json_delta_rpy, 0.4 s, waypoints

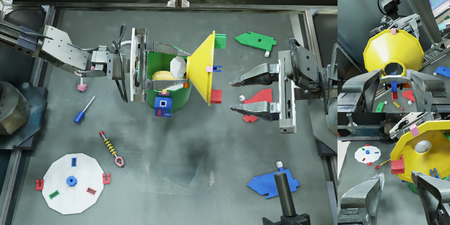R -67 -114 290, 10 93 -34, 99 -7 9, 42. L 6 -15 274, -9 -99 7, -82 3 -57, 46. Camera -374 3 836, 44 2 -90, 3 -100 -1

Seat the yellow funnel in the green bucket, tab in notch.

{"right": {"position": {"x": 6.2, "y": 31.4, "z": -15.7}, "rotation": {"roll": 1.1, "pitch": 0.0, "yaw": -0.1}, "grip": 0.66}, "left": {"position": {"x": 0.4, "y": 0.0, "z": -0.1}, "rotation": {"roll": 0.0, "pitch": 0.1, "yaw": 0.0}, "grip": 0.01}}
